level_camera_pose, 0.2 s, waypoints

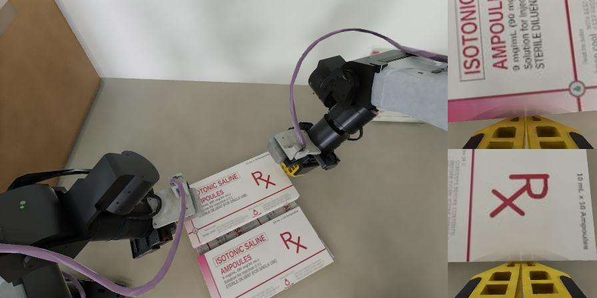R 116 469 204, -52 82 -25, -43 1 90, 0. L -107 466 100, 46 87 17, 35 0 -94, 0. Camera 560, -3 88 47, 100 4 0
R529617301448582475457501590000 L473616275546587517535500406000

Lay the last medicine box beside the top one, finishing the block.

R528620294442576470455502589000 L482614276559577525534505406000
